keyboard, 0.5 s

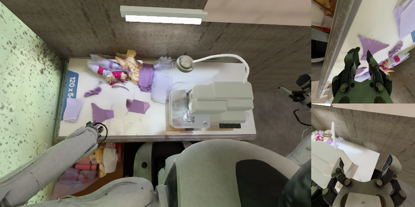R 623 539 234, -43 30 85, 90 2 44, 121. L -275 810 48, -13 95 28, -59 -30 75, 17. Camera 864, 7 97 22, 100 -7 0

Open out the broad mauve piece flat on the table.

L> d40 r11 w29 k2 e10 l6
